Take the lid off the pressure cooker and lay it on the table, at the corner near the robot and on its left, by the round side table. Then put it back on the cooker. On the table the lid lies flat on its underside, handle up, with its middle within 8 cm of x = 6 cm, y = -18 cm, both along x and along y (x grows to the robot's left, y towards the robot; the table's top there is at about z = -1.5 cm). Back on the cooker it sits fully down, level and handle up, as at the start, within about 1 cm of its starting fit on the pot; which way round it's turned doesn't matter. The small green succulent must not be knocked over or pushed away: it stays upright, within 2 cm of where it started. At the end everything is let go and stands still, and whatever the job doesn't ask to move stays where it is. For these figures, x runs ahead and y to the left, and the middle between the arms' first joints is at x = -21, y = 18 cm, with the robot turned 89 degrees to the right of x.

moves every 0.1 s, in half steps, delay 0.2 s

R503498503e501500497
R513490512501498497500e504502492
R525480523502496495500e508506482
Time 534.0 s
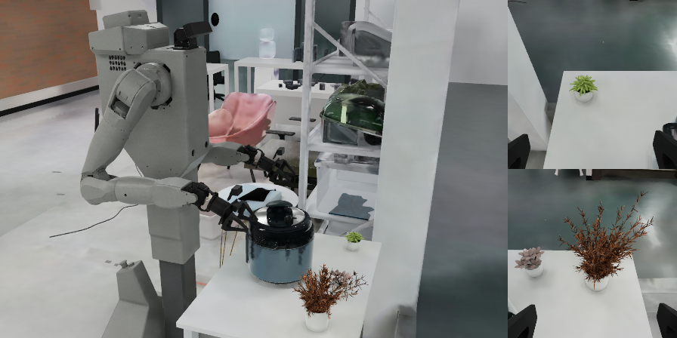C520 R495686623586537465463497407089e350676685 L540691746587540471467502406089e389675794

R541468536503494490500e514510469
R552460547503492490500e518512457
R557454556505490490500e525514446
R560446563504490488500e528514438
R558446570504488488500e531512433
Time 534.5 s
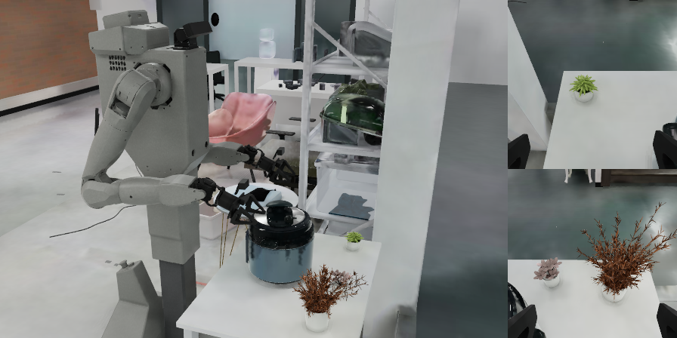C520 R504681632589534470467502406089e353677679 L540691746587540471467502406089e389675794

R553450579505486492500e534510425
R545456581504486494500e537506420
R538460584503484497500e537504416
R527470584502484499500e539498415
R517480579501486504500e538494413
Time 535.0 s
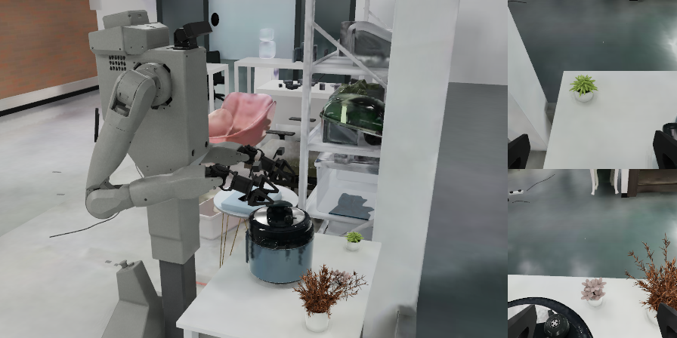C520 R518670655594529483479511403089e362680660 L540691746587540471467502406089e389675794

R505492577500486506500e538490411
R496500570498486507500e536486414
R487510558495488510500e533482415
R481520547494490513500e532478420
R476522539493490515500e530476425
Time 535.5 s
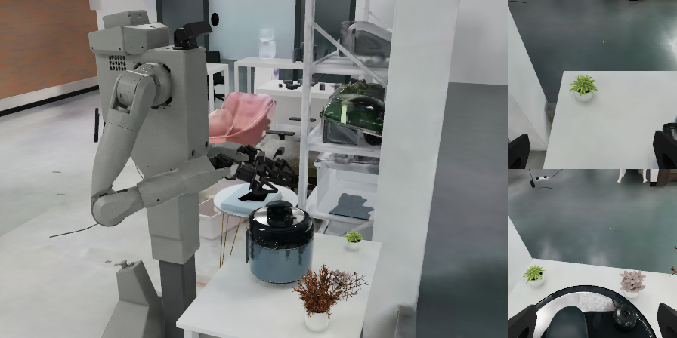C520 R519671675593537495490511401089e370677640 L540691746587540471467502406089e389675794

R472526528493492515500e526474431
R469528520492492514500e521474437
R470528511490494512500e518474444
R472526504492496512500e515476454
R475520503493498509500e512480464
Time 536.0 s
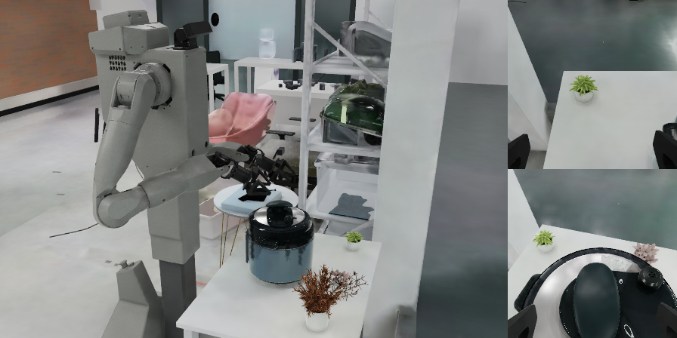C520 R512678683587548499496505400089e376672625 L540691746587540471467502406089e389675794

R481514501494498507500e507486474
R490506502e503492486
R496500501e500498496
hold
R499498503
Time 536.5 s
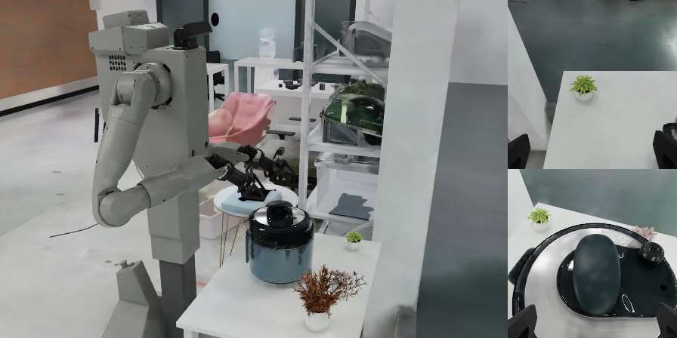C520 R507683684584554498498499400089e378668617 L540691746587540471467502406089e389675794

R499498503
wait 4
R510506498500500500486 L506488517
R520516497500500500486 L513478534
R533526496500500500494e503522537 L519466553
R544530497e504530550 L523460556
R543534501 L523458556
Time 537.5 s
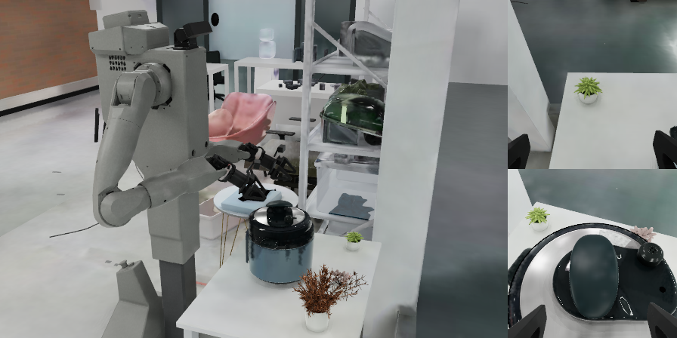C520 R509684683584554498498499400075e379669618 L542688751587540471468501405089e390675796

R540542511 L525456555
R530524502 L516470532
R533512496e511516530 L516470532
R535510498e509520537 L519466540
R528518507 L523460549
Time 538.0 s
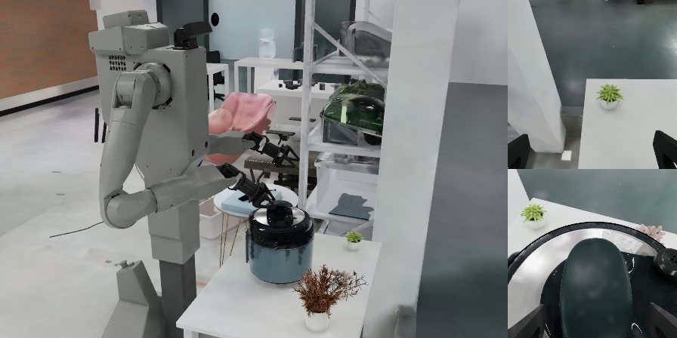C520 R518692683583555498498500400075e383673625 L547680765587540472468502405089e394675802

R516524513 L526458552
R510510505501498502460 L519464540
R506502498500500500460 L518468538
R504498499500500500460e494508517 L518470536
R504498499500500500460e492508520 L517470534
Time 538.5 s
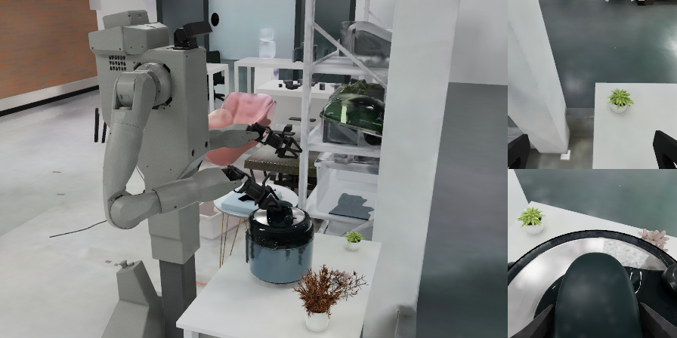C520 R523696683583555498498500400053e384676630 L551672777587540471468502405089e399675809

R506494498499502498460 L515474529e521494533
R501498502499500498460 L514476527e520492535
R502486499 L512480526
R503476497 L510484526
R502464499 L509488518
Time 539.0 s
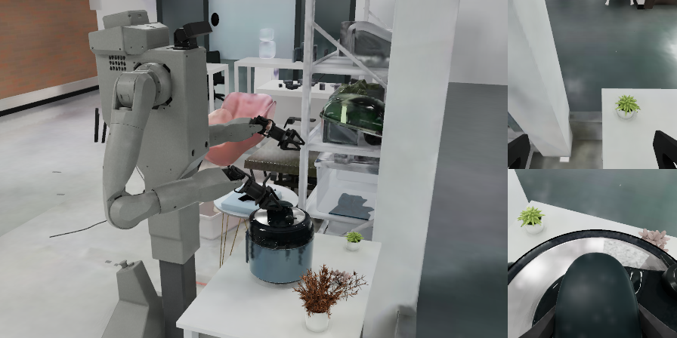C520 R523696683583556499498500400053e384677632 L554665785587539471468502405089e403674815

R504454500e502506516 L506492511
R508448499e502508516 L507490508
R510446498502502493490 L504492505e506492523
R510448503501502491490 L504494505e505490526
R511450502501502491490 L502498506
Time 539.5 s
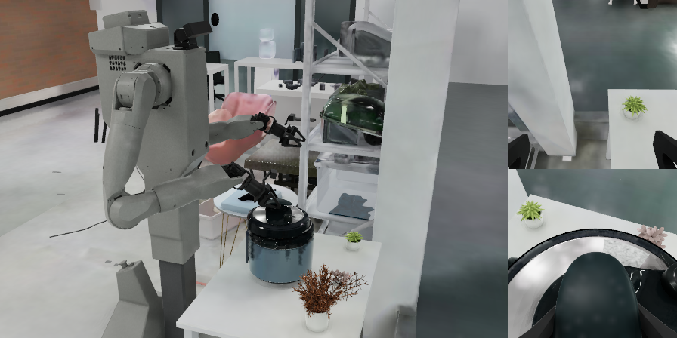C520 R522693683581559499499499400053e384677633 L555663788587539471468501405089e405674817

R513452500501502491490 L500502504
R513450500503502490490 L500504504
R514450497503502490490 L500502504
R513454495501502491490 L500502504e499490520
R512462498501502491490 L499502503e499490520
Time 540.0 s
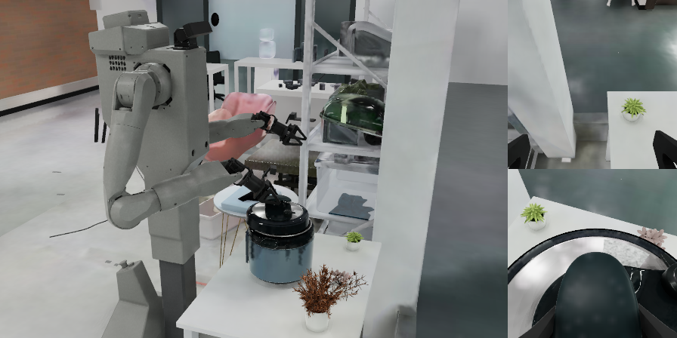C520 R522689684581559499499499400053e384678634 L556662788587539470467502406089e406672821

R512464498501502491490 L497504503
R513464500503500490490 L499504503
R515464499503500490490
R514466497501502491490
R511472496501502491490
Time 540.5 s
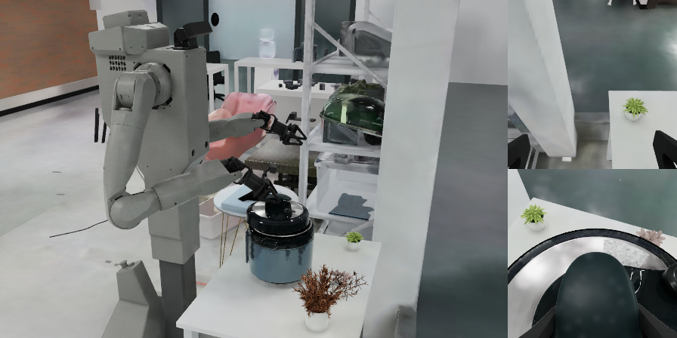C520 R522689683581559499499499400053e384678634 L557662789587540471467502405089e406672822

R506482500
R502494499
hold
hold
R502488516498494501490
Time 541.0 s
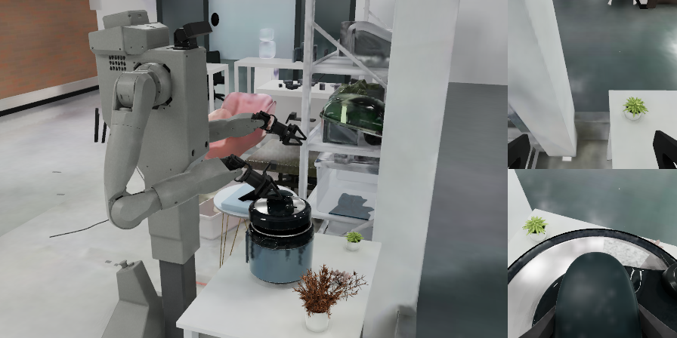C520 R523685683583556498498500400053e386678634 L556662789587540471467502405089e406671823

R504478533500488500490
R506474557502484499490
R508476574502486499490
R507486559502490499490
R508492561502492499490e532504512
R508500561500492500490e536504512
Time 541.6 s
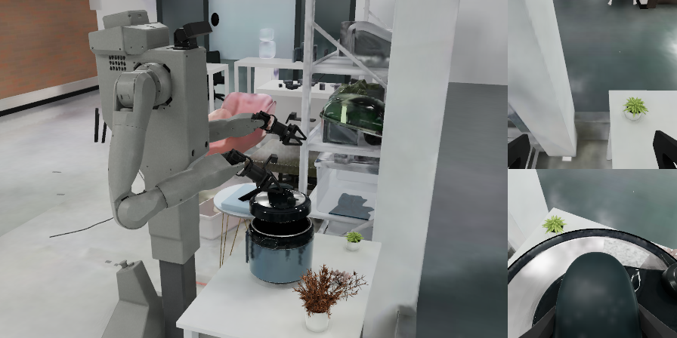C520 R524681694582556507508500400053e390679636 L556662789587540471468502405089e406671823

R511500571500490500490
R509494548502494499490
R507494553502494499490
R506500562500492500490
R509502576500490500490
